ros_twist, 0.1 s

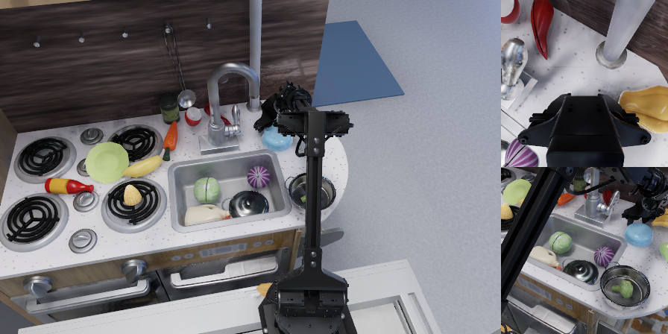R 487 -34 19, 39 31 -87, 57 -82 -3, 34. Camera -181 122 711, 61 -11 -79, -18 -98 0

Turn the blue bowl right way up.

twist: {linear: {x: -0.010, y: -0.009, z: 0.001}, angular: {x: 0.01, y: 0.01, z: -0.04}}
gripper: {position: 0.034}
